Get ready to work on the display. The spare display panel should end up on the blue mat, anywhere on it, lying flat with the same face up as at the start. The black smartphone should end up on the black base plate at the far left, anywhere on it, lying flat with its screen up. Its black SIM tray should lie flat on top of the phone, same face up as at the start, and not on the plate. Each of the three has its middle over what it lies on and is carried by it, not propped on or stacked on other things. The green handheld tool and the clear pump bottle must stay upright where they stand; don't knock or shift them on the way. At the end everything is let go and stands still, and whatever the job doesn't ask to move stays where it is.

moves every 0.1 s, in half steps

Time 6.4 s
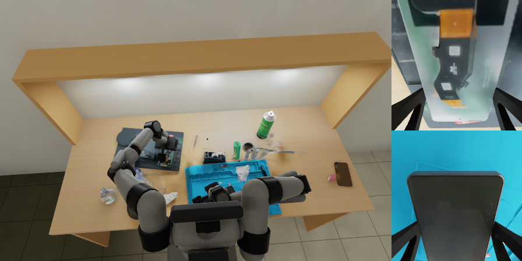C556 R520783335508600504464499593075e591707324 L456783409504599513402501517073e426699336

R502498496
R502498496
R502498496
R502498496
R502498496
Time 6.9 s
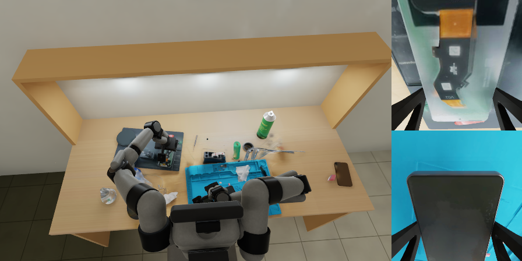C556 R520783335508600504464499593075e591707324 L456783408503599513402501517073e426699336

R502498496
hold
hold
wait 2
L500488500
L498476498
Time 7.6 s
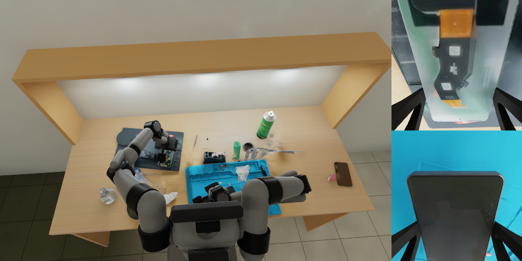C556 R520783334508600503464500593075e590706325 L457782408503599513402501517073e424697335

R498488500 L487452485
R498478502 L474434468
R475458517502496500490 L445432441
R456444530502490500490 L426436424
R415444547502474502490 L413454407500496504490
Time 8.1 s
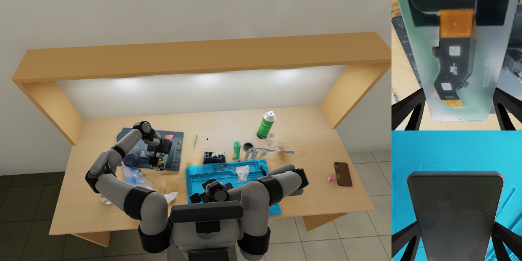C556 R516775337509600502461501592075e586702330 L448768394503599513402501519073e412684324

R395450560502464502490 L409464403502494504490
R382466568504456502490 L415474399
R384478566502454502490e421484558 L420480397
R388492570500454500490e423482550 L423488410
R387492586504452502490 L432492420
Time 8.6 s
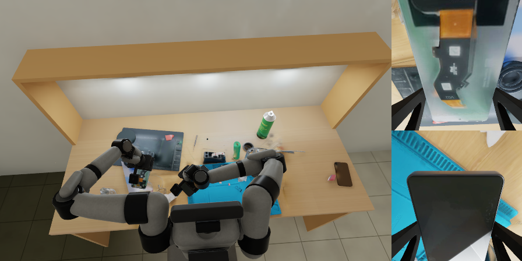C556 R489769354508600505429502570075e569699344 L429762370501599513401499517073e402670300

R393498596504450504490 L445494437
R405508591500452502490 L459498446
R415520595500456502490e429494524 L468500462
R416526598498454504490e419490524 L478500469
R424526600500460504490 L487502481
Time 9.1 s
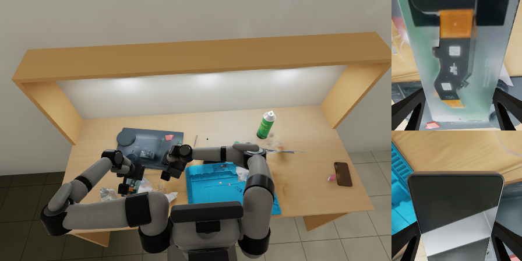C556 R471773376506600507408503538075e553699350 L421761360501599514401498516073e401664290

R426528598502466506490 L493502488
R436542569502472504490 L498502496
R447550547500480504490 L500502498
R459546524498490504490
R467540512500496506490
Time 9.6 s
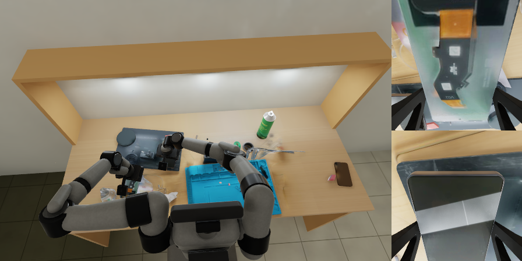C556 R460784395504600509402502520075e534703351 L420761358501599514401498516073e401664288

R478530503
R484522497
R488514499
R490512499
R490506499500498502517
